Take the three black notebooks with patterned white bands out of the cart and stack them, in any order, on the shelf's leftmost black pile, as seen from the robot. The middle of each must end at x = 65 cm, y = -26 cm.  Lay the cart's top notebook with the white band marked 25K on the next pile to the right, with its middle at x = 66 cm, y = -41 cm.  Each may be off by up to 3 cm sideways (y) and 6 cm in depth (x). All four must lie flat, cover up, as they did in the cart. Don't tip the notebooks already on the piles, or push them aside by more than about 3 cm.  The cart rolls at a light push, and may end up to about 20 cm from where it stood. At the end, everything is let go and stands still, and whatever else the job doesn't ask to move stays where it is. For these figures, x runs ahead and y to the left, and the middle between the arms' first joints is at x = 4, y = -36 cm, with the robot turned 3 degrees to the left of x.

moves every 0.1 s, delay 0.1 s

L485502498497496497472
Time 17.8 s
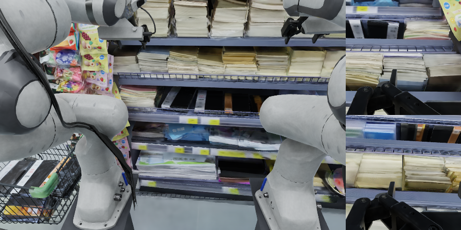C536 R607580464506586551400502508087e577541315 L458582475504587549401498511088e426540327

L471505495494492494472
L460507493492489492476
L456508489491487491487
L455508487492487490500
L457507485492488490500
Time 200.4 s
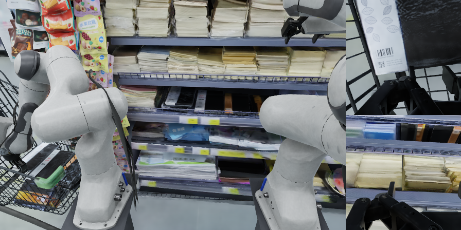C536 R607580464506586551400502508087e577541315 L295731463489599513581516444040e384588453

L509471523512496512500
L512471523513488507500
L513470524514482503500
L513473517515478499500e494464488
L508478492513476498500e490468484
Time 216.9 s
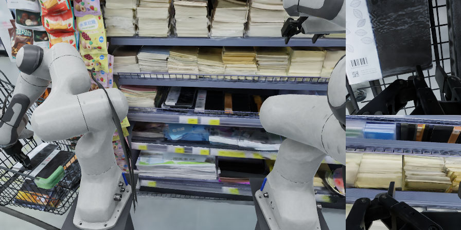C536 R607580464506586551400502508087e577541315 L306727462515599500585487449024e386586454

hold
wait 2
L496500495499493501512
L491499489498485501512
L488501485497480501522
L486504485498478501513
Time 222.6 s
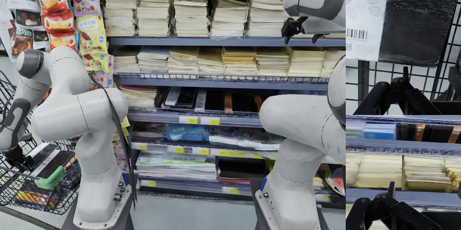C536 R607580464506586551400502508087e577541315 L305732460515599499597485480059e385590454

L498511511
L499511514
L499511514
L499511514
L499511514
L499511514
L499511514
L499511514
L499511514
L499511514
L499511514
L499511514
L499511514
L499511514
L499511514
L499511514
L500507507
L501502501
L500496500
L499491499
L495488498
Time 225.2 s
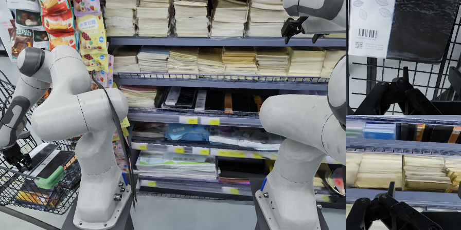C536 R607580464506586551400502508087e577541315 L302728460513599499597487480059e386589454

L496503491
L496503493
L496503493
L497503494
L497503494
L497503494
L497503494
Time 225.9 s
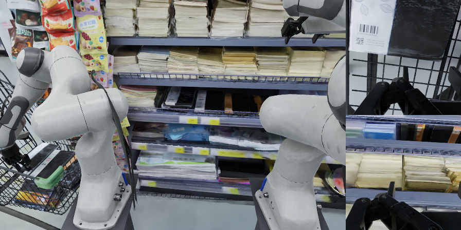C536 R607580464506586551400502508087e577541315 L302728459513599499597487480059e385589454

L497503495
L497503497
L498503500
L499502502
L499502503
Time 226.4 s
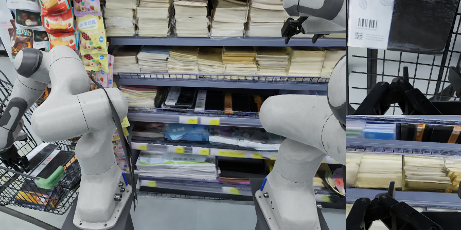C536 R607580464506586551400502508087e577541315 L301729457514599500597486478059e384589453

L499501502
hold
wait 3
L496502498
L493504496
L493507495
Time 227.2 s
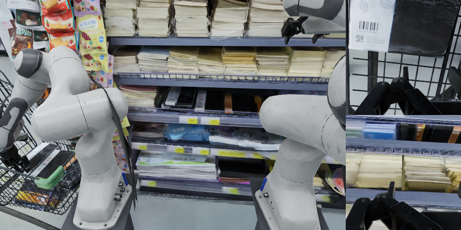C536 R607580464506586551400502508087e577541315 L301729457514599500597486478059e384590453

L494510495
L497510497
L499510500
L500509502
L500508502
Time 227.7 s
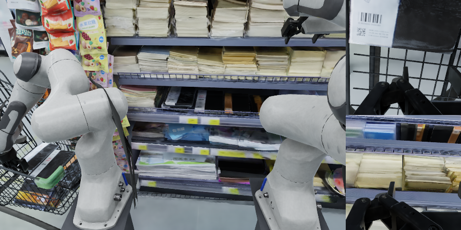C536 R607580464506586551400502508087e577541315 L300733456514599499597486479059e382593452

L501507502
L501505501
L503503501
L504502501
L505501502
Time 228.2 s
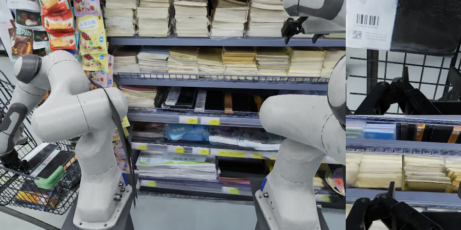C536 R607580464506586551400502508087e577541315 L300734456514599500597486479059e382594452

L506500502
L506499503
L506499504
L507499506
L508499508
L509499511
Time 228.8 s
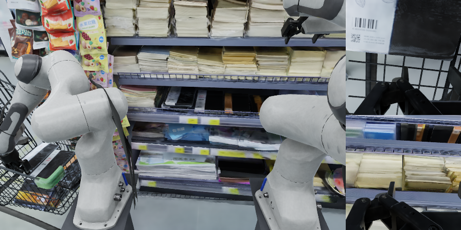C536 R607580464506586551400502508087e577541315 L301735457515599500597486478059e383594452

L510499512
L509499510
L509499510
L509499510
L510499510
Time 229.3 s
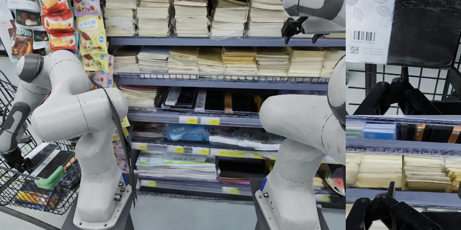C536 R607580464506586551400502508087e577541315 L302735460514599500596486477059e384594453

L510499511
L510499511
L510499511
L510499511
L510499511
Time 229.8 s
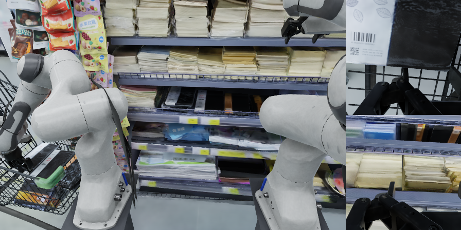C536 R607580464506586551400502508087e577541315 L302735460514599500597486478059e384594453

L510499511
L510499510
L510499510
L510499510
L510499510
L510499510
L510499510
L510499510
L510499510
L511498513
L513496516
L514493517501499500500
L515489519
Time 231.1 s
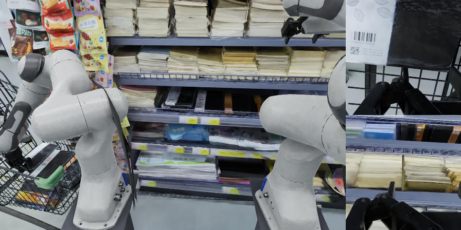C536 R607580464506586551400502508087e577541315 L302735460513599499597487479059e385594454

L516485521503499499500
L517481522504500499500
L518478522504500498500
L518476522505500498500
L517476520505500498500
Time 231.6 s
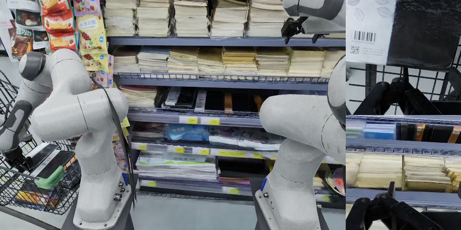C536 R607580464506586551400502508087e577541315 L303733460512599499597488479059e385592455

L516477518505500498500
L515479515505501497500
L514482513505501497500
L514485512504501497500
L514488512504501497500
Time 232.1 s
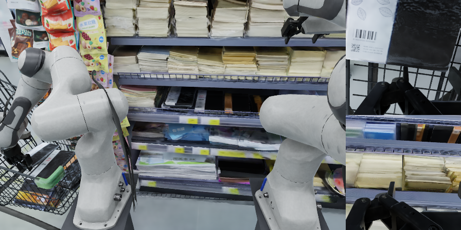C536 R607580464506586551400502508087e577541315 L302729461512599500597489480059e386589455

L515489511504501497500
L515490511503501497500
L515490511503502497500
L514490511503502497500
L514491511503502497500
L513492511503501497500
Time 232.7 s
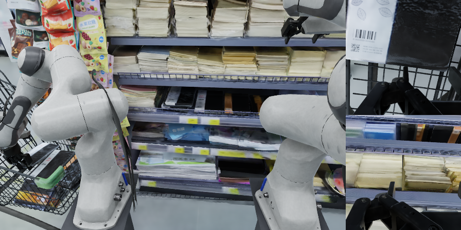C536 R607580464506586551400502508087e577541315 L303728461512599501597489480059e386588455

L513493511503501497500
L513494511503501497500
L513494511503501497500
L513494511503501497500
L513494511503501497500
L513494511503501497500
L513494511503501497500
L513494511503501497500
L513494511503501497500
L513494512503501497500
L513493514505506499500
L513491516507511501500
L512489518509514504500
L512488521511516506500
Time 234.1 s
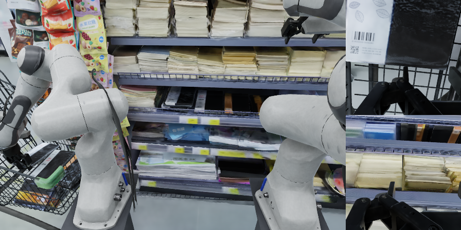C536 R607580464506586551400502508087e577541315 L302727461510599503596491473059e386586455

L512488522511516507500
L513488523511516507500
L512487525512513507500
L512486527512510507500
L512485528512507506494
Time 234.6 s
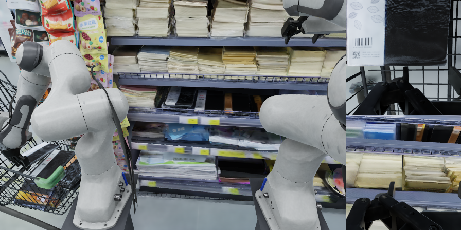C536 R607580464506586551400502508087e577541315 L300725461498599510591506458059e387582454

L512485528512505506494
L513485528512504506490
L514485528513504506495
L514485527513504506490
L515485527512505506494
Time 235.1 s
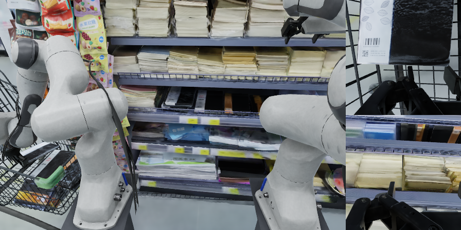C536 R607580464506586551400502508087e577541315 L298722463487597520588521458046e386577453

L514484528513504506489
L512483530513502506494
L512482529515498505491
L510481530516495505500
L510482527518490502494
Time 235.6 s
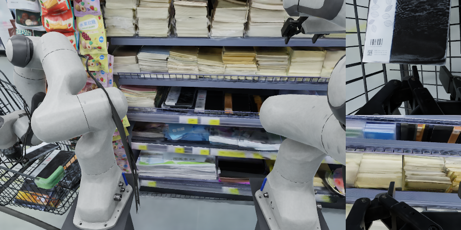C536 R607580464506586551400502508087e577541315 L299720463477593529586534462030e384573450

L508482525520487500500e492476484
L507483523520487498500e490478482
L506483521519489496500
L505485518516492496500
L503486510514494496500
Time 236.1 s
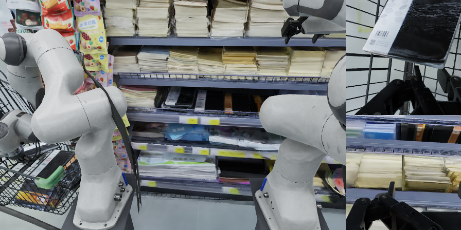C536 R607580464506586551400502508087e577541315 L299717465470586541591539484029e382569446

L503489506513495497500
L503492505510497497500
L504494503506499498500
L504495502504500499500
L504495502
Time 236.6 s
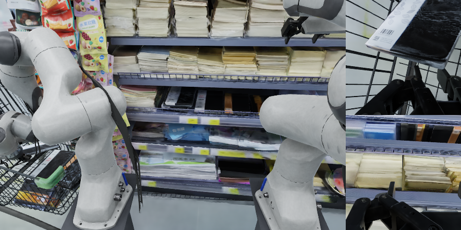C536 R607580464506586551400502508087e577541315 L299715466470583547592538491029e380566443

L504496501
L504496501
L502497498
L501498498
L501499497
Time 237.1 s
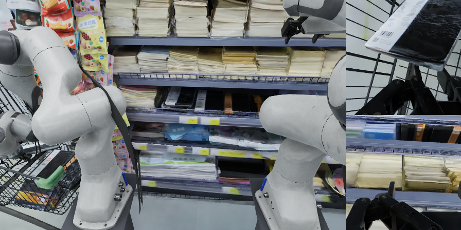C536 R607580464506586551400502508087e577541315 L300714467471582549592538492030e380565443

L501500497
L500501497
L500501497
L499501498
L499501499
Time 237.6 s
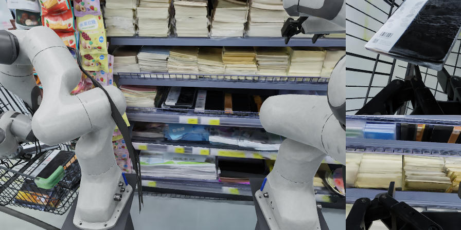C536 R607580464506586551400502508087e577541315 L300714467471582550592538492030e379565442

L498500499
L498500499
hold
L498500499
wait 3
L497500498
L495500497
L493500497
L491501497
L490501499
L488501501
L486502503
